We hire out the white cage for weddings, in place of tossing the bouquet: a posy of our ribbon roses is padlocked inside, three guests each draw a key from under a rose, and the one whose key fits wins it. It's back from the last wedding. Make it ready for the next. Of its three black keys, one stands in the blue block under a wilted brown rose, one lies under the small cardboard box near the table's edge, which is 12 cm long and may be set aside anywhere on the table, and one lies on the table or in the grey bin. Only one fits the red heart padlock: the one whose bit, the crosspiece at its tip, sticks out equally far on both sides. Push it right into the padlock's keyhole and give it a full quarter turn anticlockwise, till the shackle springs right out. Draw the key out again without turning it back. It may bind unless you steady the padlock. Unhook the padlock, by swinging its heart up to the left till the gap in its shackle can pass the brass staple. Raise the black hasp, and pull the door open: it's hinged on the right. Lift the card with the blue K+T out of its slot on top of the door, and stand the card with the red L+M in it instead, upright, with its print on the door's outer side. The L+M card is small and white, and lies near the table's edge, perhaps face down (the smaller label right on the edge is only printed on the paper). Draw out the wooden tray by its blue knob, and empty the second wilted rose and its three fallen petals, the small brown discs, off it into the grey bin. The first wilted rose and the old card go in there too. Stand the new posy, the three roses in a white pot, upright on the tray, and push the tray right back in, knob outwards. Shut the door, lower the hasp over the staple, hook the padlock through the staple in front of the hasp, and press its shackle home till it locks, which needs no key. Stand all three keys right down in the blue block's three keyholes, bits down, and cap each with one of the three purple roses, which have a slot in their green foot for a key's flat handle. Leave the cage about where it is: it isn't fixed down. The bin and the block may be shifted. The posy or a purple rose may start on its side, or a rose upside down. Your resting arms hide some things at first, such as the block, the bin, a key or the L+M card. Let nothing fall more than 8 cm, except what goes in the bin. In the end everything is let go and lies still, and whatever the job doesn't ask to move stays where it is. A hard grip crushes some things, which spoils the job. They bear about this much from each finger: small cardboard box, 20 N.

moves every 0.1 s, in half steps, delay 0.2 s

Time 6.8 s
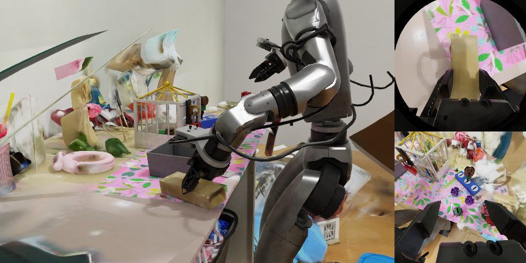C513 R544552629420560492491503600082e601538596 L498586483458582540567498574040e557532481

L497496488
L497496488
L497496488
L499496488
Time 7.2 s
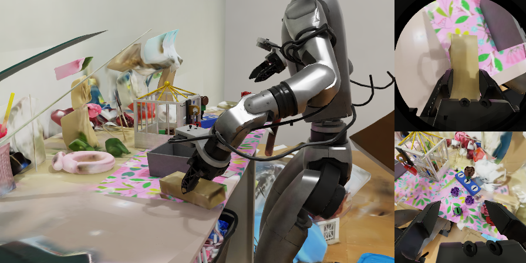C513 R544552629420560492491503600082e601538596 L498586483458582540567499574040e557532481

L497496488
L497496488
L498496490
L498496490
L498494490
L498496490
L498484490
L499474488
L492458483498492500500
L481446480500486502500
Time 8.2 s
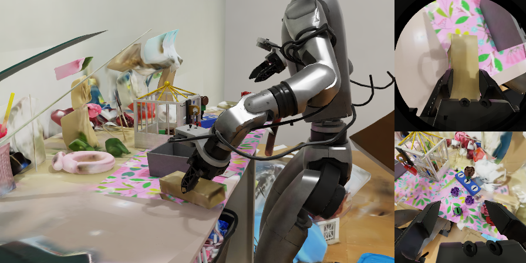C513 R544552629420560492491503600082e601538596 L498585483458582539567499574040e557532480

L457464456500466502500
L438488436500446502500
L432506425500438500500
L442514423500438498500
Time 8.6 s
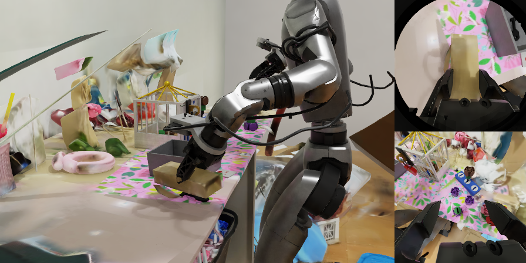C513 R544552629420560492491503600082e601538596 L493579479454582535559499581040e555530480

L458516432499450496500
L467514438497456497500
L486520456497474495500
L496526472495486497500
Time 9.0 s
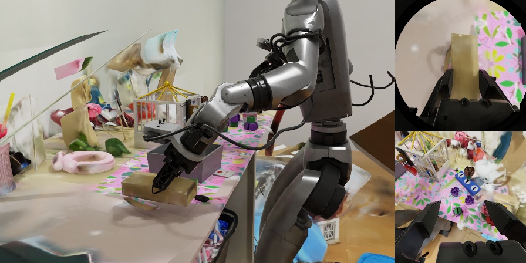C513 R544552629420560492491503600082e601538596 L482581470444581520530498595040e545532483

L502524483496496499500
L500518490
L498514492
L500512492
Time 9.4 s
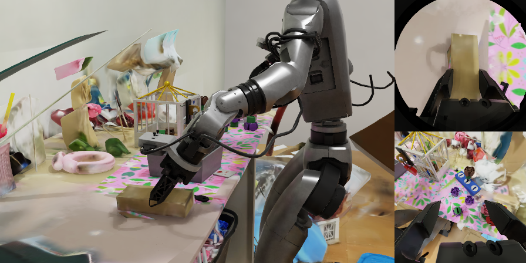C513 R544552629420560492491503600082e601538596 L481585467445582514522498597040e541532484

L503510493498498498531
L505506493498498498532
L501500494500498498521
L498496492
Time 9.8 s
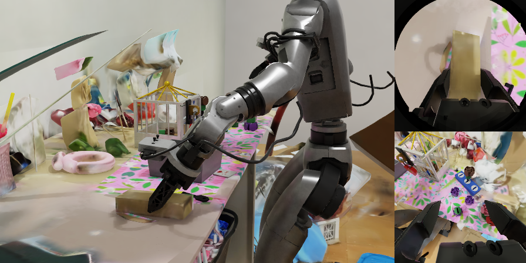C513 R544552629420560492491503600082e601538596 L481588467444582514523499597057e539532485

L500496492
L498494492
L498492492
L498492492
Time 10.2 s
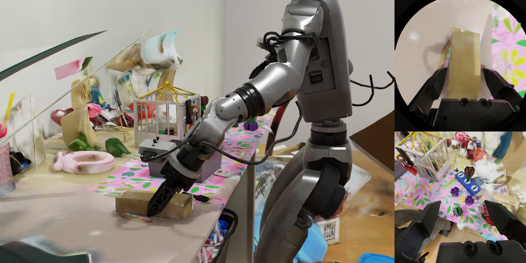C513 R544552629420560492491503600082e601538596 L481589467445582514522498598069e539532486

L498492492
L500494490
L500494490
L500494490
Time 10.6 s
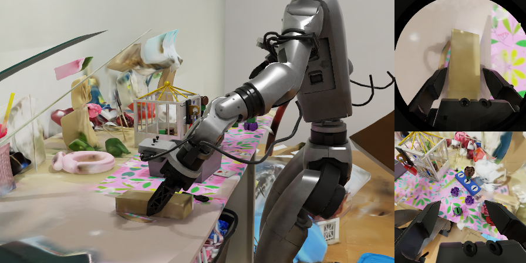C513 R544552629420560492491503600082e601538596 L481588467445582514522498597069e539532486

L498494490
L498494492
L498494492
L496492493
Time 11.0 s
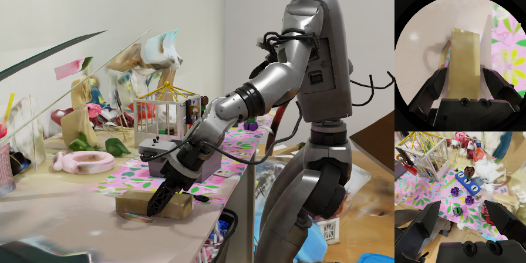C513 R544552629420560492491503600082e601538596 L481589467445582514522498598069e539532486

L498494490
L498494490
L498494492
L498492492
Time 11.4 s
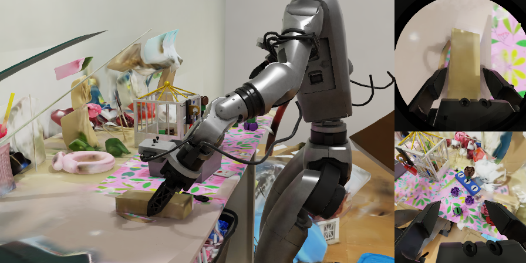C513 R544552629420560492491503600082e601538596 L481589467445582514522498598069e539532486

L496490493
L500492490
L500494490
L504482489
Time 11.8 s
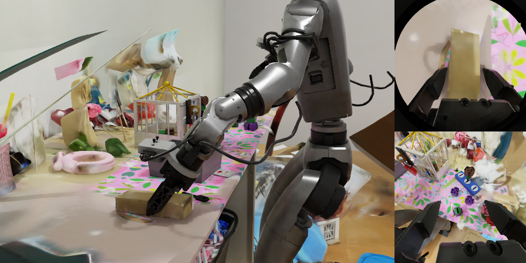C513 R544552629420560492491503600082e601538596 L481589467445582514522498597069e539532486

L508472488
L512444489
L510424492
L521420510499502506500
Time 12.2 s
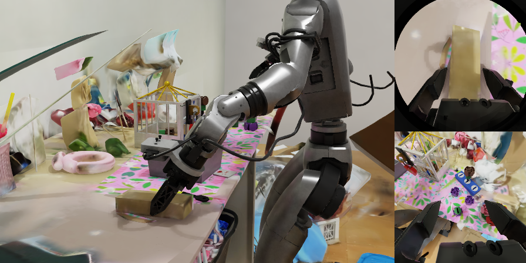C513 R544552629420560492491503600082e601538596 L483587466446583514522499597069e542532484

L527424529501506506500
L543444562502512508500
L552460585502516508500
L560478601502518508496
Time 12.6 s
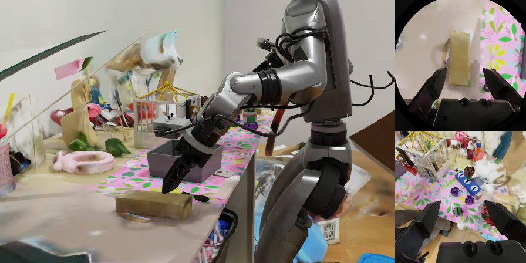C513 R544552629420560492491503600082e601538596 L489577469447583515525499597069e552531481

L559480599500518508500
L563492599500520508495
L565500596499520506500
L567512598499520506500
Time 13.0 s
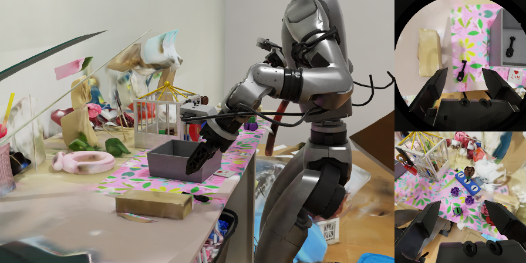C513 R544552629420560492491503600082e601538596 L501575486446581523535497594066e566534483

L567518598497520505500
L563524588497520505500
L555526582497520505500
L546526566499516504500
